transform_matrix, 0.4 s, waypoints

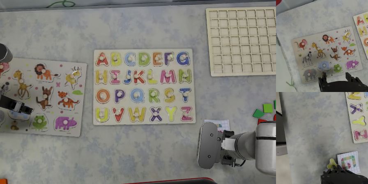R 154 -222 29, 0 0 -100, 98 -22 0, 9. L 300 312 126, 0 0 -100, -38 -93 0, 63. Camera 158 11 867, 20 -2 -98, -8 -100 0
right matrix: 0.222 0.975 0.001 0.154 0.975 -0.222 0.001 -0.222 0.001 0.001 -1.000 0.029; gripper: 0.009
left matrix: 0.927 -0.376 -0.002 0.300 -0.376 -0.927 -0.003 0.312 -0.001 0.003 -1.000 0.126; gripper: 0.063

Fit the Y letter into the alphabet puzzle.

right matrix: 0.222 0.975 -0.001 0.137 0.975 -0.222 0.000 -0.221 -0.001 -0.001 -1.000 0.035; gripper: 0.003
left gripper: 0.064
